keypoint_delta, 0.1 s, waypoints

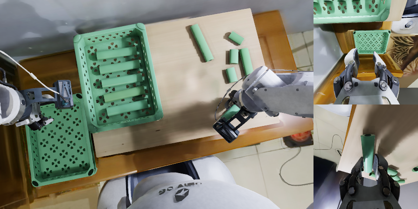R 250 898 130, -3 100 -2, -70 0 71, 28. L -295 785 102, 21 98 4, 20 0 -98, 40. Camera 1153, 0 99 15, 100 0 0

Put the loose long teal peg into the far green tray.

R498453500480499522520499481 L500500500501500496499500505
